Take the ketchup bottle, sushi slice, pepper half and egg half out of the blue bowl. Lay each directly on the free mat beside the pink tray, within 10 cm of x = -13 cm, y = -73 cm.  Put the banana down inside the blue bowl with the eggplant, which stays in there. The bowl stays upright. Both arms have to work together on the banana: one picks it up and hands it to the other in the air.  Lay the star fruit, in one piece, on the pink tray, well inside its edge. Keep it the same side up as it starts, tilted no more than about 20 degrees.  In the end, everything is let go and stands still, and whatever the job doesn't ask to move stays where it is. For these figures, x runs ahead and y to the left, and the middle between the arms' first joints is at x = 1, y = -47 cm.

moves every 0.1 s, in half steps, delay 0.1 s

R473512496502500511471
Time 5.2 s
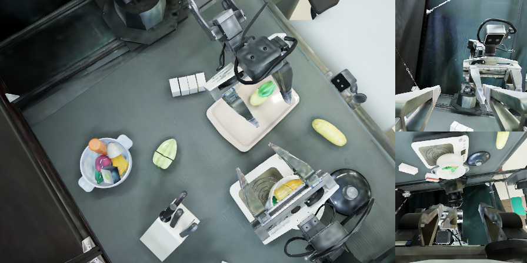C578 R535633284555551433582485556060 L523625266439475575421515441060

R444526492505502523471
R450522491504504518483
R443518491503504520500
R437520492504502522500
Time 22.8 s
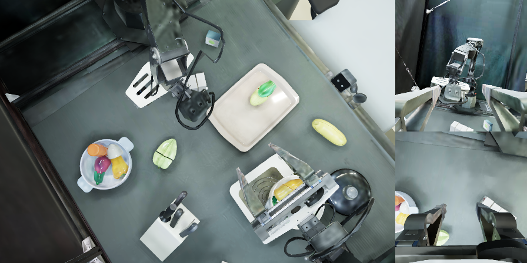C578 R474666309475597509569511572050 L523625266439475575421515441060

R458490448496512492500
R461490448496512492500
R460490439497512490500
R444488430498516489500
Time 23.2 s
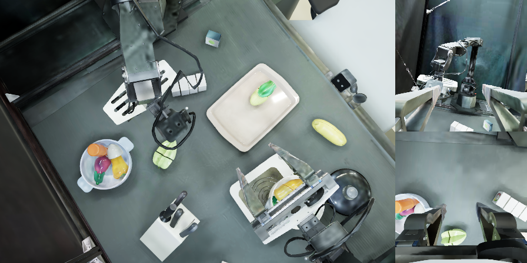C578 R467665300481598510574507566050 L523625266439475575421515441060

R457488450496512492500
R457488450496512492500
R454488440497510490500
R441486431495516489500
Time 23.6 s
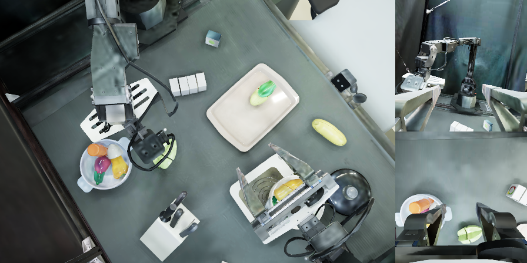C578 R460665292486598512579503561050 L523625266439475575421515441060

R453488452496512492500
R461488455497510493500
R464486454497508493500
R462486453495510494500
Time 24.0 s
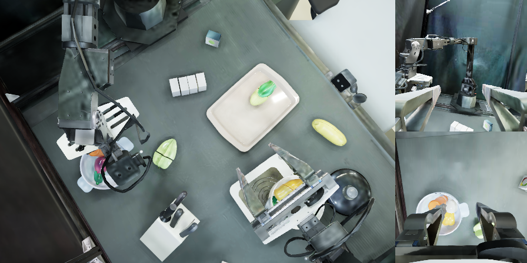C578 R452664284492599513584500555050 L523625266439475575421515441060

R462486460495510494500
R468486465493508495500
R479486475495504497500
R482486477
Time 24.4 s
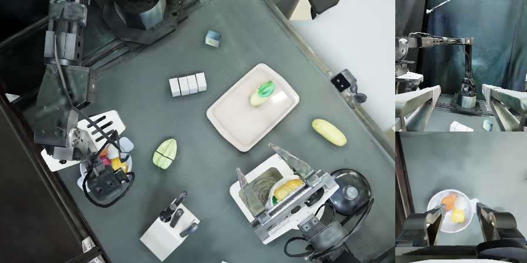C578 R447664278495599513586497550050 L523625266439475575421515441060

R481486479495502497500
R481486479495504497500
R479486478495504497500
R481486479494504498500
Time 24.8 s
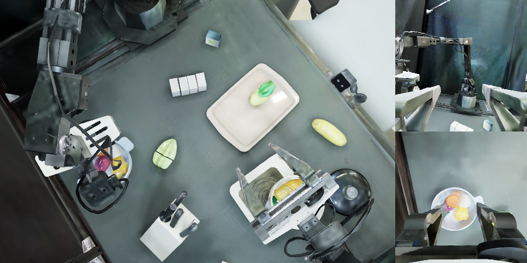C578 R446664276497599514587496549050 L523625266439475575421515441060

R481486479494504498500
R483486483
R487486488
R490486490
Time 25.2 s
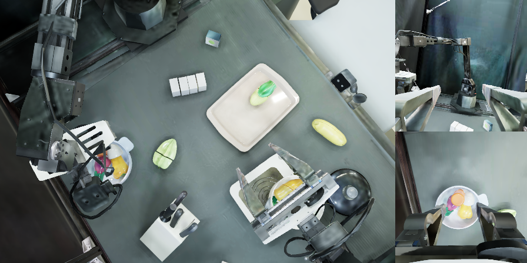C578 R444664274498599513588495547050 L523625266439475575421515441060

R491486491
R491486491
R492488494
R498492496
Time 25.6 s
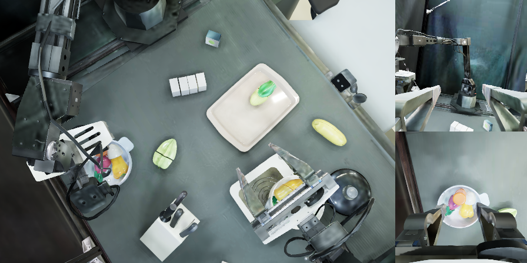C578 R443663274498599512588496547050 L523625266439475575421515441060

R497492498
R501494498
R501494498
R500496500
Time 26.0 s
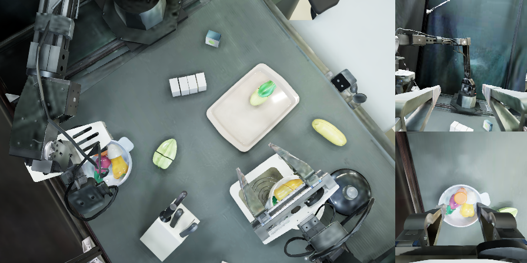C578 R443663273498599512588496547050 L523625266439475575421515441060

hold
hold
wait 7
R500520503
R501540506
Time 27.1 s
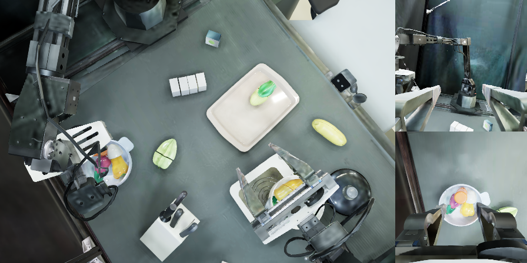C578 R443663273498599511588496547050 L523625266439475575421515441060

R501556508
R500566510
R501560508
R500556510
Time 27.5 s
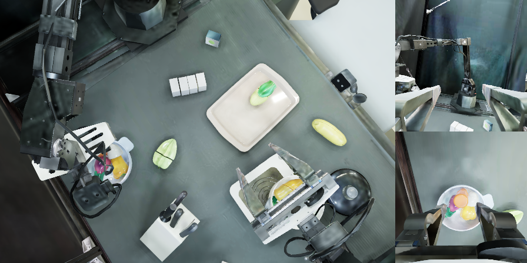C578 R443669273498600509588498547050 L523625266439475575421515441060

R500548510507500500500
R499540509507500500500
R501530508506500499500
R501526508506500499500
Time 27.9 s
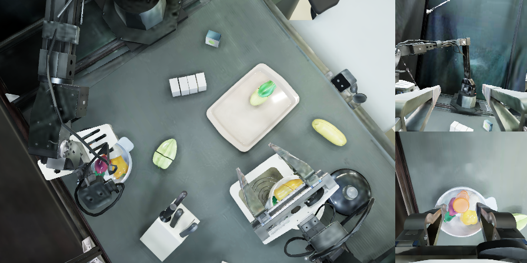C578 R443674274498600509588498548050 L523625266439475575421515441060

R500522507506500499500
R500520507506500499500
R503518507506500499500
R503518507506500499500
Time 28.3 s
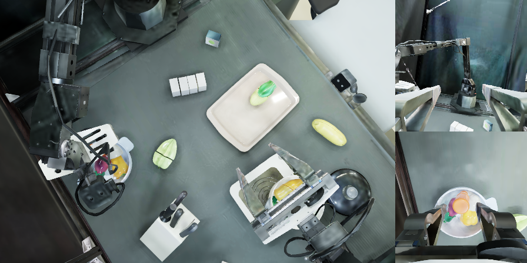C578 R443674274498600509588498548050 L523625266439475575421515441060

R501516506506500499464
R500510503503500500464
R500506503503502500477
R499502502503502500485
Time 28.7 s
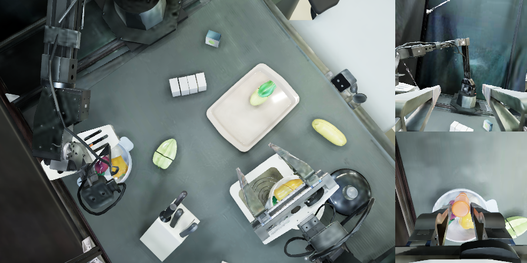C578 R443676274498599511588497548029 L523625266439475575421515441060

R499500502502502501485
R500500500500500500485
R500490493
R504482491497500500490
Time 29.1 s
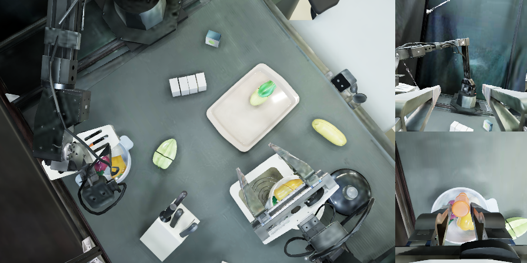C578 R443677275498599512588496548029 L523625266439475575421515441060

R508466489
R511456488
R515442489
R518432488
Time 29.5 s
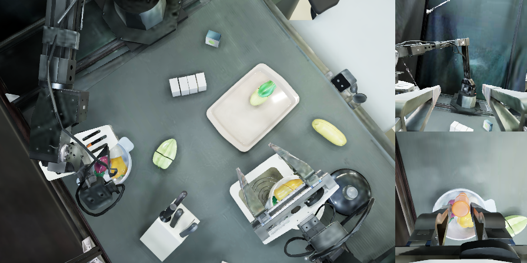C578 R443674275498599513588495547029 L523625266439475575421515441060

R518432488
R513436492494498501490
R510452493
R510468493
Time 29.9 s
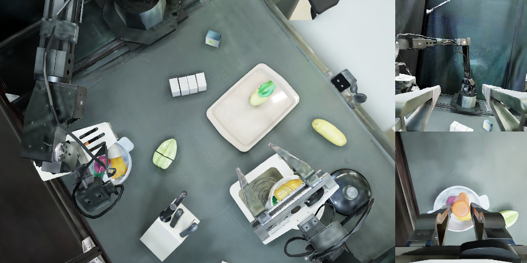C578 R444667275498599514588495547029 L523625266439475575421515441060

R510476493494500501490
R509476491493500500490
R510476490493498500490
R507476490493498500490
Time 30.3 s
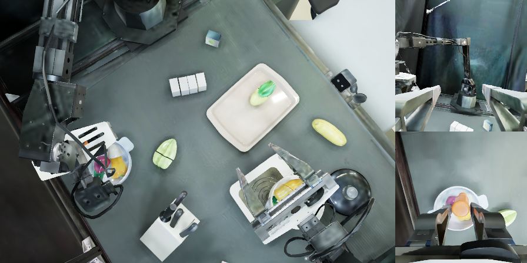C578 R445665275499599514589495546029 L523625266439475575421515441060

R507482493
R505490496
R503496500
hold
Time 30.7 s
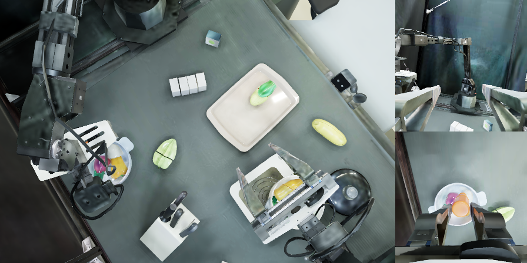C578 R445663274498599512588496547029 L523625266439475575421515441060

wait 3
R518502523500496500490
R537502544497492500490
R542506547500492500490
R545510554501492498490
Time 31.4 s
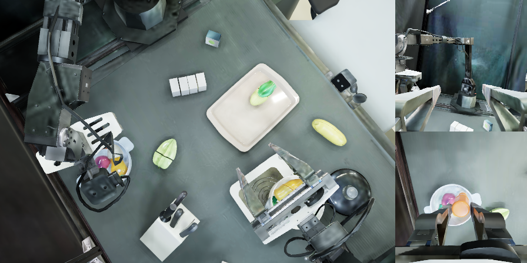C578 R449662277498600510587497550029 L523625266439475575421515441060

R546512563501492498490
R552514569501492498490
R539514552503494500490
R539514552503494500490
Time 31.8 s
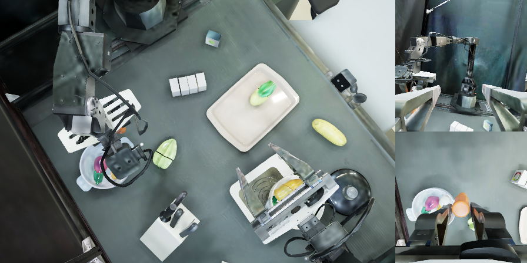C578 R457662287498600508584497555029 L523625266439475575421515441060

R543516560503492500490
R553516567503490500490
R540516551503492500490
R539518552503494500490
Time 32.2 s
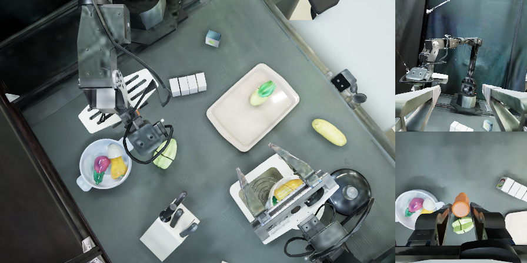C578 R465662295498600506580498559029 L523625266439475575421515441060

R542518562503494500490
R550518570503492500490
R539516552504492501490
R538518554504492501490
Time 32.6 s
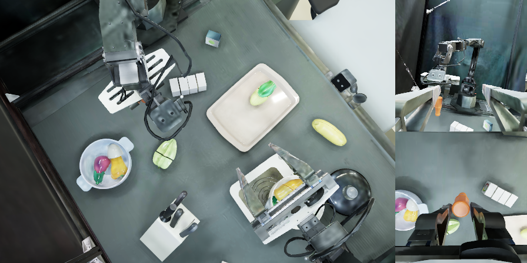C578 R473662305498600504577499563029 L523625266439475575421515441060

R542520562504494501490
R550520570504492501490
R536518553504492501490
R534518552504492501490
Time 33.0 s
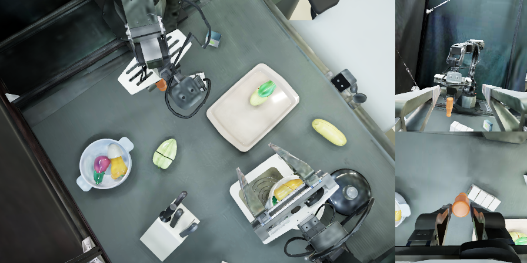C578 R481662314499600503574499567029 L523625266439475575421515441060

R539520560504494501490
R549520569504490501490
R536520553506492502490
R534520552506492502490
